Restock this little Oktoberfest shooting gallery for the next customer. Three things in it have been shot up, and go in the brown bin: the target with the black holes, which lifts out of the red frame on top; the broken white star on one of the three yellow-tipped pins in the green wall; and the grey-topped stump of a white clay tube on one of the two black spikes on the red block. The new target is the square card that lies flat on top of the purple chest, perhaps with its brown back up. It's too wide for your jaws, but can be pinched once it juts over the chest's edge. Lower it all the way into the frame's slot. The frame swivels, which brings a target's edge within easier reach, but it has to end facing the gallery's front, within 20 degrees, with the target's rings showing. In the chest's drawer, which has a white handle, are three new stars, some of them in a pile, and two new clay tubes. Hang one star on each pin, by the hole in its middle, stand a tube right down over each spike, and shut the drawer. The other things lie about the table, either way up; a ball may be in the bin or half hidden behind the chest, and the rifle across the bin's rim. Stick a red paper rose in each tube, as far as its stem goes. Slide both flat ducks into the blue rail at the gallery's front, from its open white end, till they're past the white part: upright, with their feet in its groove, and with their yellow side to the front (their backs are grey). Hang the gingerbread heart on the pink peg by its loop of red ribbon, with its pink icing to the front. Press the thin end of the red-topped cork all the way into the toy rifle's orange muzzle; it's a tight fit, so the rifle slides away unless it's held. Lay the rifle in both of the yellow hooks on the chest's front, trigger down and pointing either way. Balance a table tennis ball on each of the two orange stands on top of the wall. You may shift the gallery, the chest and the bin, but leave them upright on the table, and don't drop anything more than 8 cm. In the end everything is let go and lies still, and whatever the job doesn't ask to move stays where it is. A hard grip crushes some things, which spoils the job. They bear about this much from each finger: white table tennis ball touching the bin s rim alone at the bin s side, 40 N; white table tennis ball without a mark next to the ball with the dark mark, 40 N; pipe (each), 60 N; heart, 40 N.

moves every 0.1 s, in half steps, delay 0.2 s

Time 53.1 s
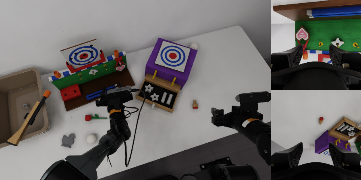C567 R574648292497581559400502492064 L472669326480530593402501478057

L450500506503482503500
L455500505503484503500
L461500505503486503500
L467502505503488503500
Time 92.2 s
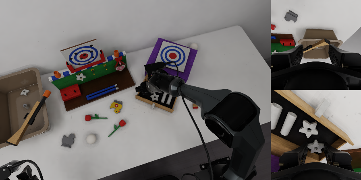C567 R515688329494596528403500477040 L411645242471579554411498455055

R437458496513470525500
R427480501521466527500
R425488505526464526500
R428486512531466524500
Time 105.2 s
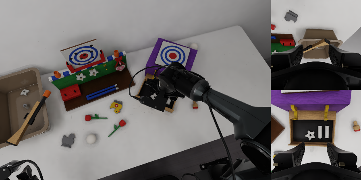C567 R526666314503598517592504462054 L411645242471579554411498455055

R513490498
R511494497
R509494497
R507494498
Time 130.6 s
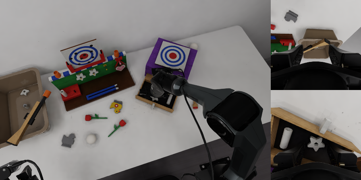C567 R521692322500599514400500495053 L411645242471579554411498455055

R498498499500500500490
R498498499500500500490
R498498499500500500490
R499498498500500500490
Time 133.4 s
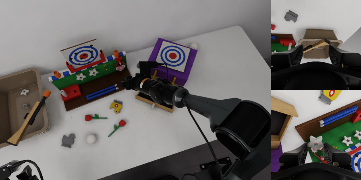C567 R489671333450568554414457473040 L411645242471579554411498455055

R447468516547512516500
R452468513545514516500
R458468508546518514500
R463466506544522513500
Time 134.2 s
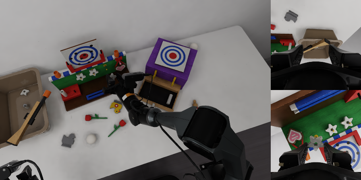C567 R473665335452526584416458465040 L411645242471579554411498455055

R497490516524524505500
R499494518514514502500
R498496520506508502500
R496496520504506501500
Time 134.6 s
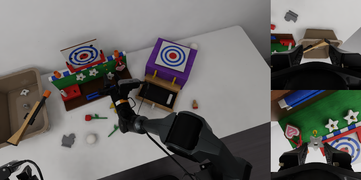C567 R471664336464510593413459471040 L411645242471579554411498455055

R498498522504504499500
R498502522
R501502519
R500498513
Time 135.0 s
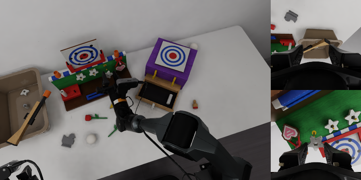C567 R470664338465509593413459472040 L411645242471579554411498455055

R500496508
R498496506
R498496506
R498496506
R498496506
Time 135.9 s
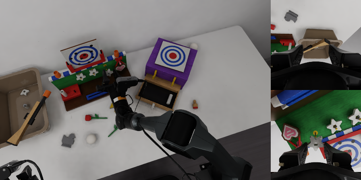C567 R470665340466508594413460472040 L411645242471579554411498455055

hold
R497500503
R496502507
R495504509
R495506509
R495506511
R495504511
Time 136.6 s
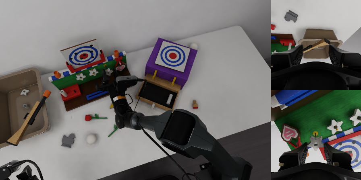C567 R470665341466508594413460472040 L411645242471579554411498455055

R496502507
hold
hold
hold
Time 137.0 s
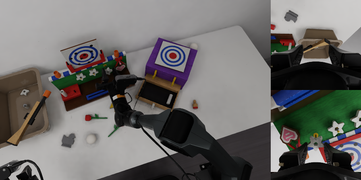C567 R469666343466508594413460472040 L411645242471579554411498455055

R498502501
hold
R499502504
R499500504
R498500506
R498500506
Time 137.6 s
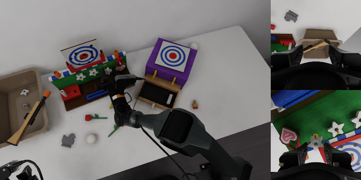C567 R469666343466508594413460472040 L411645242471579554411498455055

R498502506
R498502506
R499502504
R499502504
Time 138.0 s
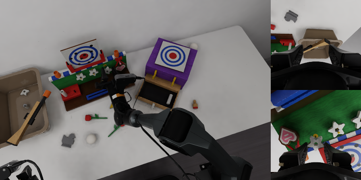C567 R468666344466508594413460472040 L411645242471579554411498455055

R498502506
R498500508
R498500508
R498500508
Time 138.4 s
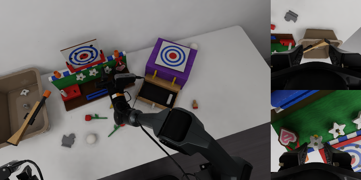C567 R468667344466508594413460472040 L411645242471579554411498455055

R495502509
R495502509
R495502511
R497502512
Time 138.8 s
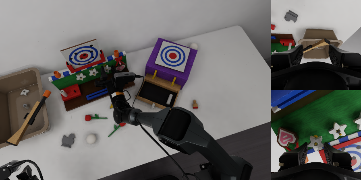C567 R468667346466508594413460472040 L411645242471579554411498455055

R498500508
hold
hold
hold
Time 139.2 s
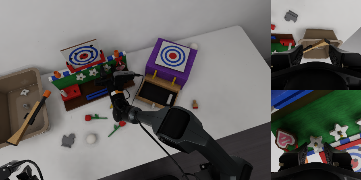C567 R467667347466508594413460472040 L411645242471579554411498455055

R500500500500500500515
R500500500500500500515
R500500500500500500509
hold
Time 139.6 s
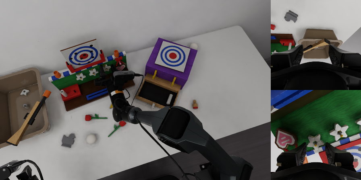C567 R467667347466508594413460472050 L411645242471579554411498455055

hold
hold
hold
hold
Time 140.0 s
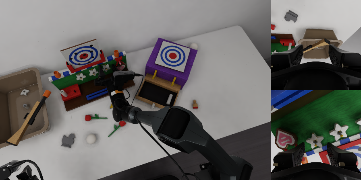C567 R467667347466508594413460472054 L411645242471579554411498455055

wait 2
R507498475
R515498448
R522494432499496496500
R521484423500490492500
R516480446499484483500
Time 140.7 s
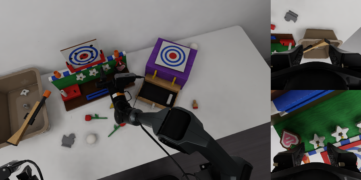C567 R469669344466510594412462472054 L411645242471579554411498455055

R510482472497478474500
R504486487498474466500
R504492493497472462500
R508496494497472460500
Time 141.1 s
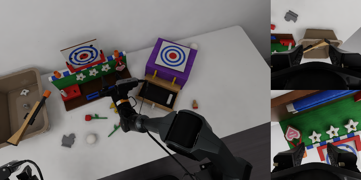C567 R471667336460514591411469466054 L411645242471579554411498455055

R509498492497472460500
R511498491499472460500
R513500491499472460500
R515500490501472461500
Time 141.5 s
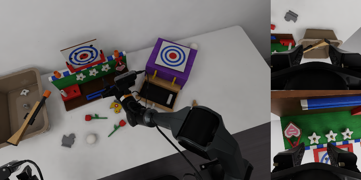C567 R471667335449528582414490450054 L411645242471579554411498455055

R516500488502472459500
R519500487502472459500
R521500485503472461500
R524502484503472461500
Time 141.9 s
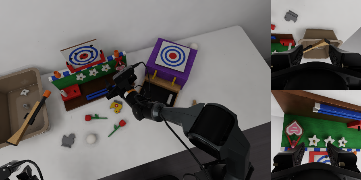C567 R473667335444540573423509437054 L411645242471579554411498455055

R526502483503472461500
R526502483503472461500
R527502481503470461500
R529504479504470464500
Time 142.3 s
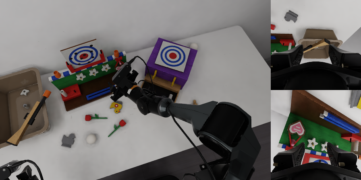C567 R476668333443550565436524427054 L411645242471579554411498455055

R529502479504470464500
R531502480504470464500
R533504479504470464500
R533504481504468466500
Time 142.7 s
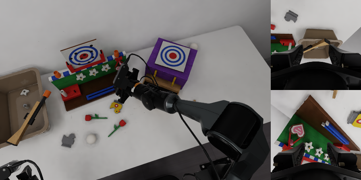C567 R481670330445562555460538417054 L411645242471579554411498455055

R535502481504468466500
R535502481504468466500
R535500481503468468500
R539500480501470469500
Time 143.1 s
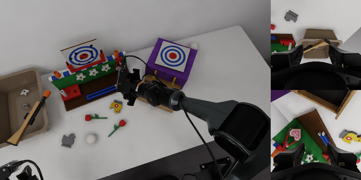C567 R486672327450573546486546412054 L411645242471579554411498455055

R541500481501470467500
R546500480501468467500
R547502481501468467500
R551502482501468467500
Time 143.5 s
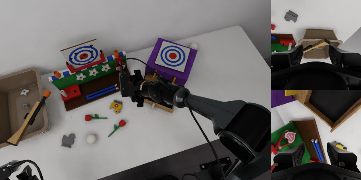C567 R493674324457582538512546412054 L411645242471579554411498455055

R553502482500470466500
R558500482500470466500
R561500483498470466500
R566498482498470466500
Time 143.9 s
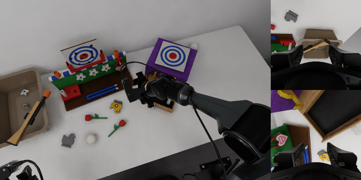C567 R502676321468590530537541416054 L411645242471579554411498455055

R568498481496470463500
R572496482496470463500
R577496481494470463500
R577492481493472467500
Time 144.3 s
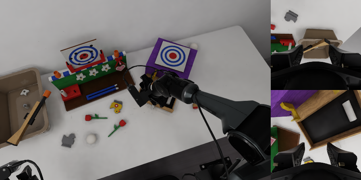C567 R512677318482595524559530425054 L411645242471579554411498455055

R570490481493476469500
R560490482493482475500
R551490484494486479500
R542490485494490484500
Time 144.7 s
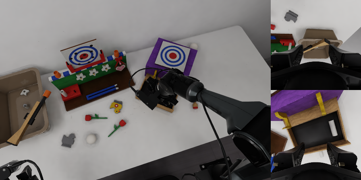C567 R523676317496598519574515435054 L411645242471579554411498455055

R536490486496492486500
R532492484495494488500
R527494485497496491500
R525496485496496493500
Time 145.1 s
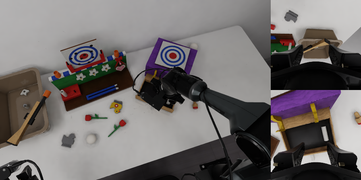C567 R529675316503598517580508440054 L411645242471579554411498455055

R525496485494496492500
R525496485494496492500
R521496485496498493500
R514496488
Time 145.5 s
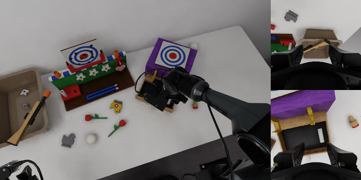C567 R532674315507598516582504443054 L411645242471579554411498455055

R510498488
R508500488
R508500488
R505500491
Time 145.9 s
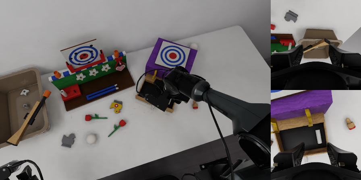C567 R534674315509598516583502444054 L411645242471579554411498455055

R502500494
hold
hold
hold
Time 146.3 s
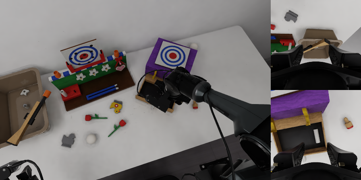C567 R534674314510598515583501444054 L411645242471579554411498455055

hold
R499520502499502502495
R502540507499502502495
R502556509499500502490
R500564513499500502490
R501552511500500500490
R503544511502500501491
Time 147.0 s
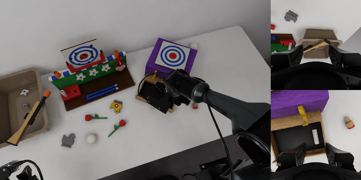C567 R535679314510599514583500444044 L411645242471579554411498455055

R503538511502500501494
R503536511
R502534509
R502526509
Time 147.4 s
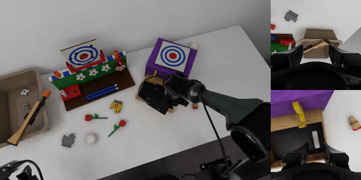C567 R536684314509599514582501443033 L411645242471579554411498455055

R502524507
R504526507
R504528507
R504528507
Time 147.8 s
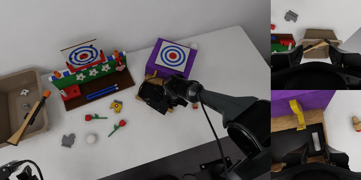C567 R536687315509599515582501443033 L411645242471579554411498455055

R503522505
R501516504
R501512504
R501512504
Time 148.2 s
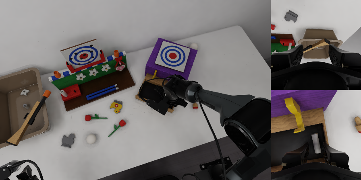C567 R536690315509599515582501443033 L411645242471579554411498455055

R501512504
R501512504
R501508504
R501504502
hold
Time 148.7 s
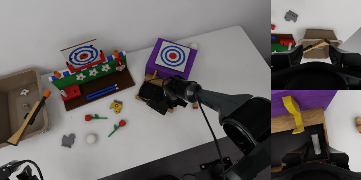C567 R536691316509599514583501444033 L411645242471579554411498455055

R500500500500500500494
R500500500500500500494
R500500500500500500488
R500500500500500500488
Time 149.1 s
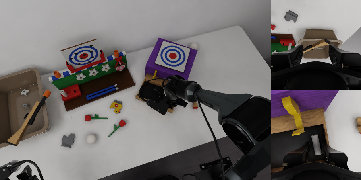C567 R536691316509599515583501444029 L411645242471579554411498455055

R500500500500500500488
R500500500500500500490
R500500500500500500492
R500500500500500500495
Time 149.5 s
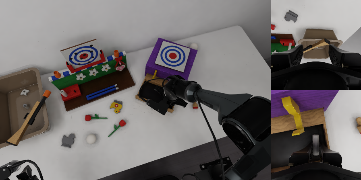C567 R536691316509599515583501444015 L411645242471579554411498455055

R500500500500500500495
R500500500500500500504
hold
hold
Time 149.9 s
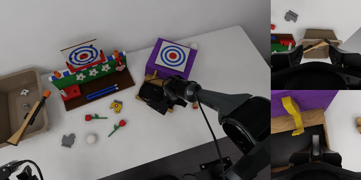C567 R536691316509599515583501444015 L411645242471579554411498455055

hold
R500474500
R501450498
R480426496500504506500
R458410494502508513500
R429428492506514523500
R412448488506516529500
R410466486506518529500
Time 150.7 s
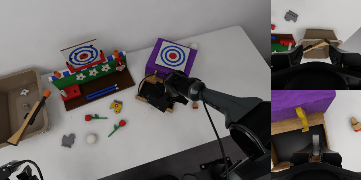C567 R535683316508599515581502442015 L411645242471579554411498455055

R405470489505520531500
R400468493509520534500
R407468497507518533500
R404470499507520533500
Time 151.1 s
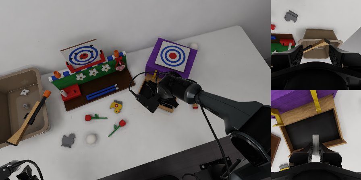C567 R522679314497598517574514434015 L411645242471579554411498455055

R402470498506522535500
R413476497505520531500
R411478499503520532500
R404478499502522534500
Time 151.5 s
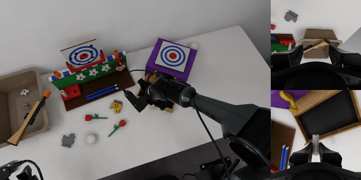C567 R508675314483596522562528427015 L411645242471579554411498455055

R415480500501518532500
R413476499500520534500
R408476502500522535500
R420476501499518531500
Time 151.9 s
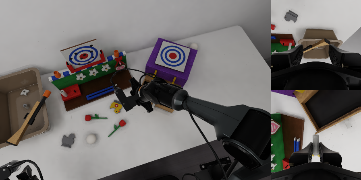C567 R496674314472592526549537421015 L411645242471579554411498455055

R416474502499520533500
R410472502499522537500
R422476502499518531500
R418472503498518535500
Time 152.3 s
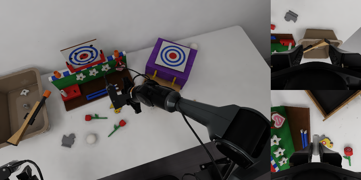C567 R485673314462588530534543417015 L411645242471579554411498455055

R413470505497520539500
R428472504499516533500
R424470503498516535500
R417468505497518539500
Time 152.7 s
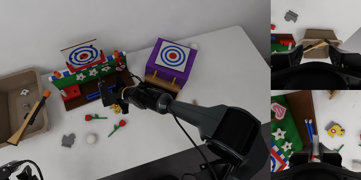C567 R474671315452581534518547413015 L411645242471579554411498455055

R406464508495522546500
R402462508493522550500
R405460509492520550500
R407460510492520550500
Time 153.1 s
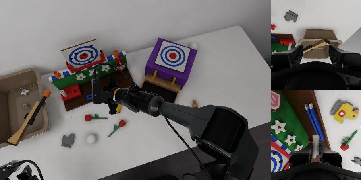C567 R462670317442572538499546411015 L411645242471579554411498455055

R413460512491518552500
R416460510490518553500
R422460510488516553500
R426460511489514551500
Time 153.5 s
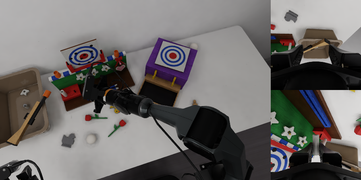C567 R449668319431558542478539411015 L411645242471579554411498455055

R430460511489512551500
R434460512491512552500
R440464511490510553500
R445466511490510553500
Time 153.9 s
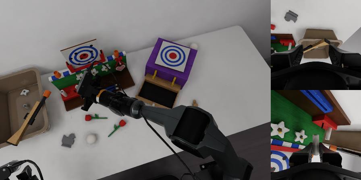C567 R439666322422543546461525411015 L411645242471579554411498455055

R455476512489510551500
R464484510491508543500
R471486508494506536500
R480488503497504524500
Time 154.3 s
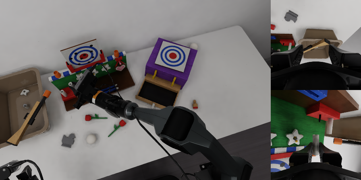C567 R432667325417526549451509413015 L411645242471579554411498455055

R485486500499502516500
R488486497501500511500
R488486497502500509500
R488488497502500509500
